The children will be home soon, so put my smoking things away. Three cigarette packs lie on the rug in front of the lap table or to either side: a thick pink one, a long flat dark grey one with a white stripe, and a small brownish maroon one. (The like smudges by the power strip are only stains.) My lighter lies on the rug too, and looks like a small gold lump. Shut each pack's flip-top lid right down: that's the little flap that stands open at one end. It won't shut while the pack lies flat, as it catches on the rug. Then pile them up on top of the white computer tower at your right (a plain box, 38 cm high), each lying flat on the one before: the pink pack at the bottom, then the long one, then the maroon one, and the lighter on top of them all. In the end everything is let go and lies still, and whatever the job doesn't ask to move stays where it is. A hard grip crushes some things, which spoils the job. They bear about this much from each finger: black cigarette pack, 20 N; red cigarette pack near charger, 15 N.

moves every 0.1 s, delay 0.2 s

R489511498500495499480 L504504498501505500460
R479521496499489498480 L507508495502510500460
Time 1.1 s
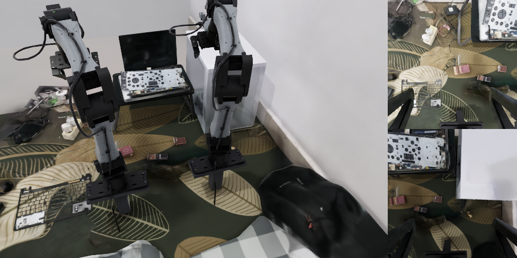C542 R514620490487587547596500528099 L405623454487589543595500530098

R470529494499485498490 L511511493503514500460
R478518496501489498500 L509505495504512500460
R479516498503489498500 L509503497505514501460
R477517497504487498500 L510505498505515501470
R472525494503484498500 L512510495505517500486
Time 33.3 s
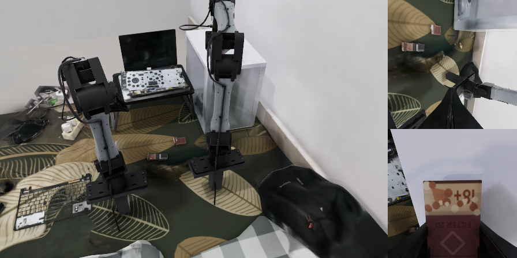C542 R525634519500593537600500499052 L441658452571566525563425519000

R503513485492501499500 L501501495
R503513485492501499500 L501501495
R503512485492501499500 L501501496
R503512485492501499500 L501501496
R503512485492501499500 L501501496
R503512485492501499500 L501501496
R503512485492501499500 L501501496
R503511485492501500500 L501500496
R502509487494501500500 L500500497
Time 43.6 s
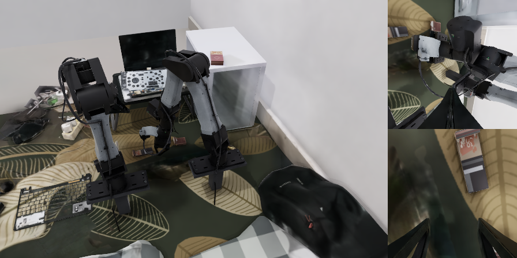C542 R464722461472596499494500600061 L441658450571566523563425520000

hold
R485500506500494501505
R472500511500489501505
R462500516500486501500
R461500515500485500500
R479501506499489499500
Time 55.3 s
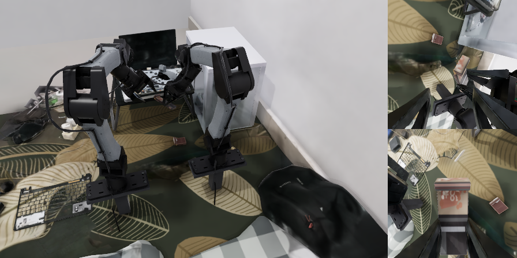C542 R474662468443582494544537582034 L461651465549582530569443545056

R500497500 L500498501
R500497500 L500498501
R500498500 L501498501
L501498501
L501498501
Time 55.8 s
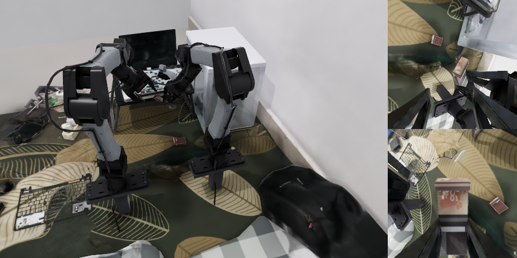C542 R474661468443582494545537582034 L460651465548582530569443545056

L500498501
L500498501
L500498501
L505503504
L510509507
L513514510
L514520510
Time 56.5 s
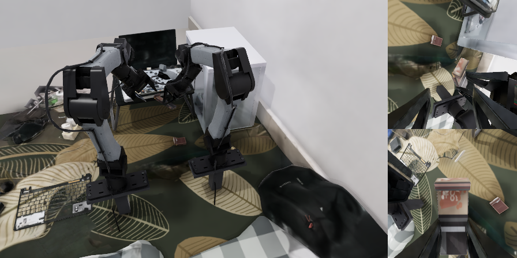C542 R475661468443582494545537581034 L461651466548582531569443544056

L509524507497498500500
L505524504497498500500
L500523501
L497522498
L495522496
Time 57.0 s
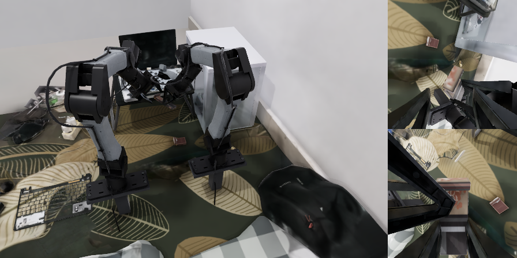C542 R475661468443582494545537581034 L466655470549581532569442543056

L494520496
L492516498
L490512500
L488510502
L488509502
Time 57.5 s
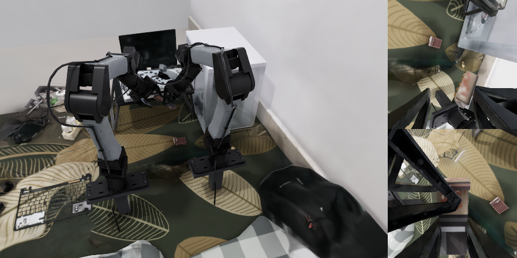C542 R475661468443582494545537581034 L465660469548582531569442544056

L486509503
L483509504
L481508505498499503500
L479508505498498504500
L479508504497498504500
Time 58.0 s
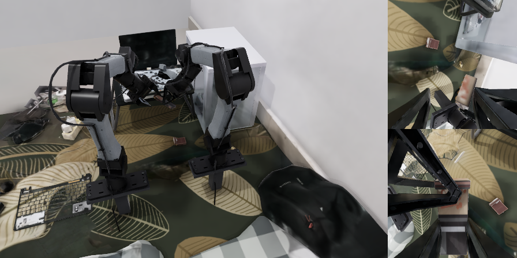C542 R474661468442582495545537581034 L463660471552579532567439542056

L481508502497499503500
L483506502497500503500
L486503502497501502500
L489504501
L490507498
